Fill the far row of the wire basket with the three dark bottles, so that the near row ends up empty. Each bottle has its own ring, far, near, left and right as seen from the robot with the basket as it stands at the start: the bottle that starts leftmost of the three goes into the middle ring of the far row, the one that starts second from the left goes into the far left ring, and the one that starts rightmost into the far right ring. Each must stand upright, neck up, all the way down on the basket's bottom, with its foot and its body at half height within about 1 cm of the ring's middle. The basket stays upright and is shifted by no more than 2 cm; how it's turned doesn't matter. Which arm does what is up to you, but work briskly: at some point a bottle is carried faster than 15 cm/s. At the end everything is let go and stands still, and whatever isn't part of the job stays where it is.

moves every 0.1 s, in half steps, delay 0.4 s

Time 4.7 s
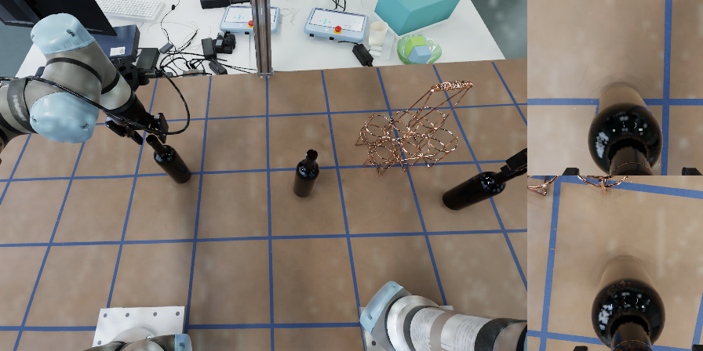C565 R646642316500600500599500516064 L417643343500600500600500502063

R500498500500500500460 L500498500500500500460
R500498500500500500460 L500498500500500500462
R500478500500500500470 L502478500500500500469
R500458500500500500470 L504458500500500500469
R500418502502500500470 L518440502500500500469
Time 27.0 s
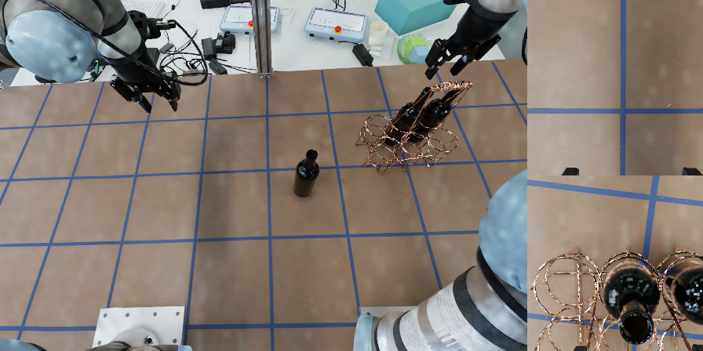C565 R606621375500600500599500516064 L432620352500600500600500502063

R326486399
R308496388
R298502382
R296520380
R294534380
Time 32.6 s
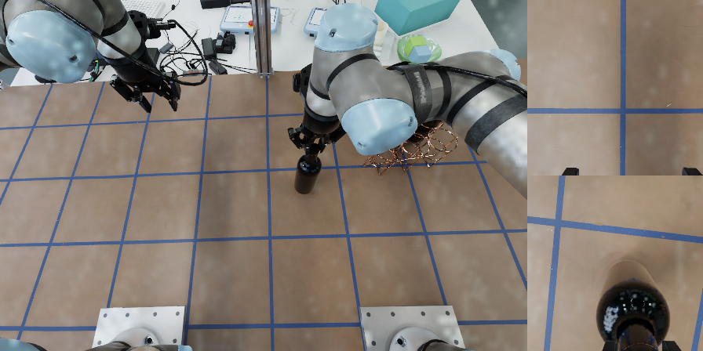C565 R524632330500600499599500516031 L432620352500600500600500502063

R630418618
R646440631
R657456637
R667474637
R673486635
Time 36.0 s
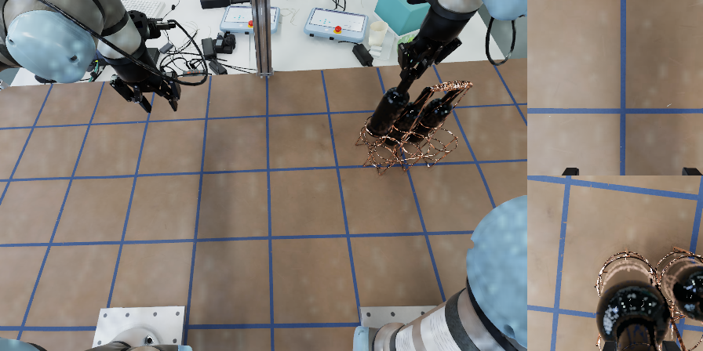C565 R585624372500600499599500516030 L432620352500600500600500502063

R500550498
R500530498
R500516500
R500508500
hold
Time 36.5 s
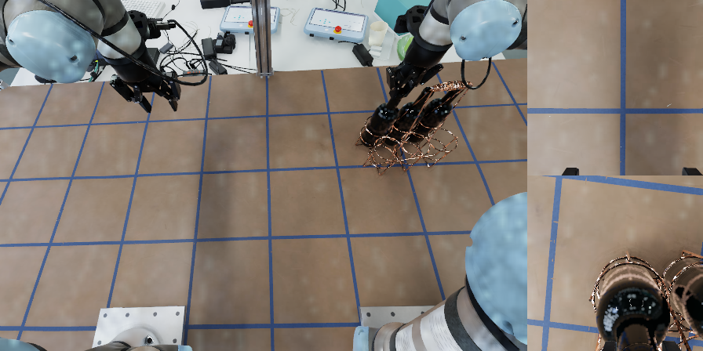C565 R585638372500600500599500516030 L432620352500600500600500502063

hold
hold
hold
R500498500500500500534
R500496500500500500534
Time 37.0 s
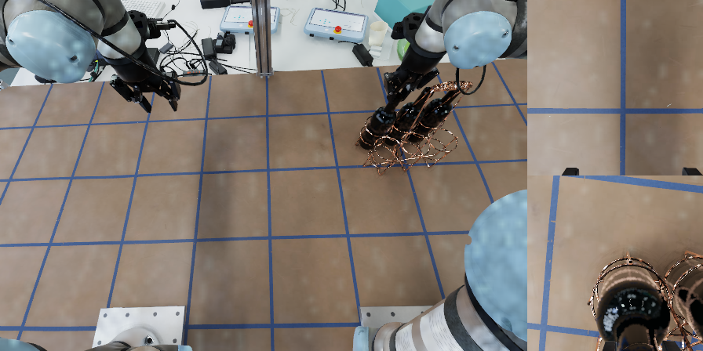C565 R585641372500600500599500516030 L432620352500600500600500502063

R500496500500500500534
R500496500500500500534
R500476500500500500533
R500458500500500500518
R500418500
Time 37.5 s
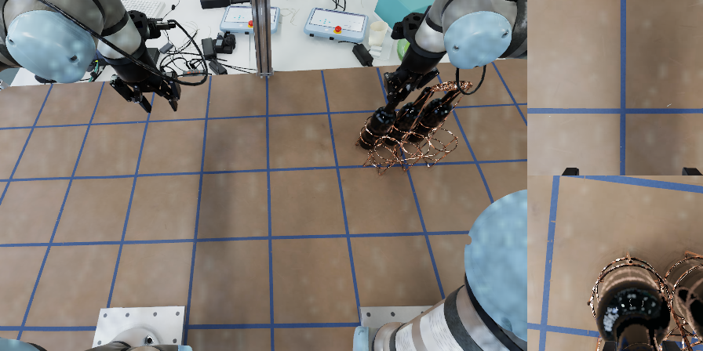C565 R585641372500600500599500516031 L432620352500600500600500502063

R500384500
R500358500
R500344498
R500358498
R500376498
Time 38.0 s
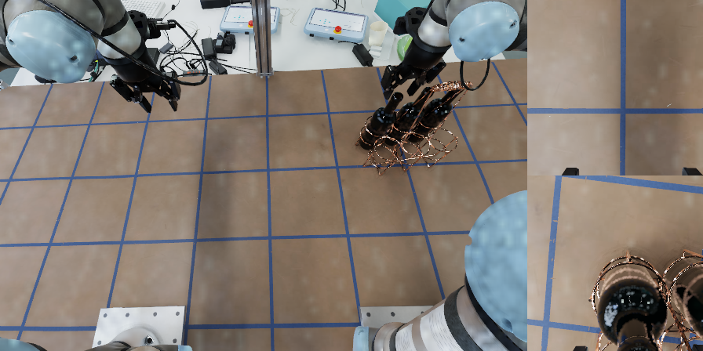C565 R585634372500600499599500516064 L432620352500600500600500502063

R500414498
R500446498
R500472498
R500488500
R500496500
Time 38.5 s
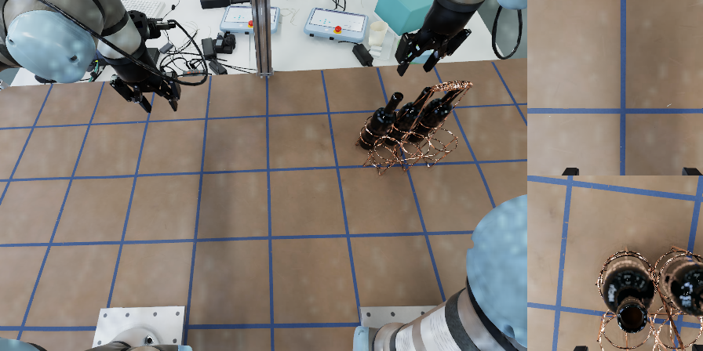C565 R585614372500600500599500516064 L432620352500600500600500502063

hold
hold
hold
hold
hold
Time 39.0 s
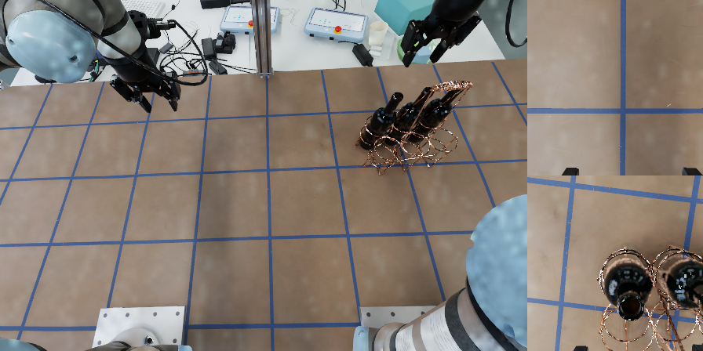C565 R585610372500600500599500516064 L432620352500600500600500502063

hold
hold
hold
hold
hold
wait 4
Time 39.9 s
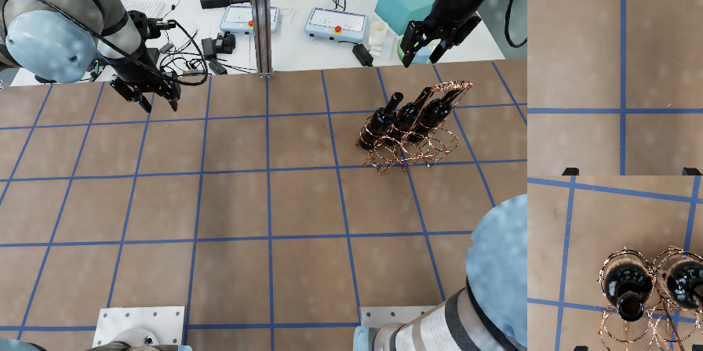C565 R585610372500600500599500516064 L432620352500600500600500502063

done
